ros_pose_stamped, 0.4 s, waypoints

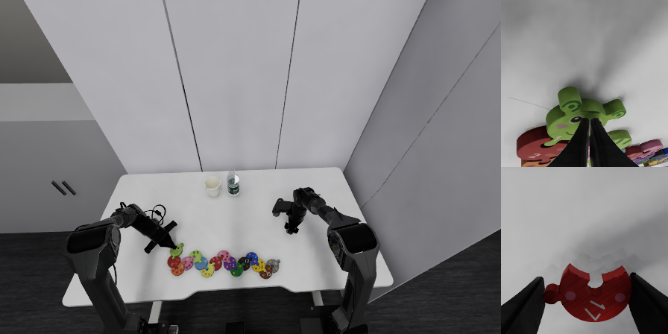R 359 -223 52, 3 6 -100, 87 -48 -1, 61. L 303 268 27, -19 -51 -84, 67 -69 27, 0. Camera -81 -15 880, 69 -4 -72, -5 -100 1
right_pose: {position: {x: 0.3588, y: -0.2228, z: 0.0523}, orientation: {x: -0.861, y: -0.507, z: -0.026, w: 0.018}}
right_gripper: {position: 0.0606}
left_pose: {position: {x: 0.3031, y: 0.2676, z: 0.0265}, orientation: {x: 0.900, y: 0.330, z: -0.185, w: 0.217}}
left_gripper: {position: 0.0000}

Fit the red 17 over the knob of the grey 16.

right_pose: {position: {x: 0.2993, y: -0.1951, z: 0.0513}, orientation: {x: -0.704, y: -0.710, z: -0.018, w: 0.026}}
right_gripper: {position: 0.0501}
left_pose: {position: {x: 0.3011, y: 0.2692, z: 0.0232}, orientation: {x: 0.902, y: 0.329, z: -0.183, w: 0.210}}
